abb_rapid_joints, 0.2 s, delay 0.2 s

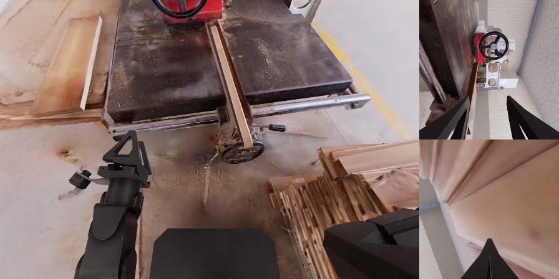R joints -16 10 -70 -94 -112 -47 -54, 271 -661 12, -24 -72 -65, 22 61 -76, 0. L joints -30 4 0 126 87 4 -4, 418 187 127, 100 -2 3, -3 1 100, 47. Torso joints 52. Base. Camera 218 25 481, 50 0 -87, 0 -100 0
T_ROB_R: MoveAbsJ [-15.7,9.8,-70.3,-94.2,-112.2,-47.3,-54.4], vmax, fine, tool0;
T_ROB_R: g_MoveTo 0.0;
T_ROB_L: MoveAbsJ [-29.7,3.8,0.4,126.0,87.2,4.3,-3.5], vmax, fine, tool0;
T_ROB_L: g_MoveTo 46.6;
Set_torso [52.4];
Set_base [0.0,0.0,0.0];

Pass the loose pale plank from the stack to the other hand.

T_ROB_R: MoveAbsJ [-17.1,11.5,-71.4,-89.5,-109.4,-45.6,-52.9], vmax, fine, tool0;
T_ROB_L: MoveAbsJ [-31.9,4.2,-9.4,128.3,81.6,4.7,3.7], vmax, fine, tool0;
T_ROB_L: g_MoveTo 47.9;
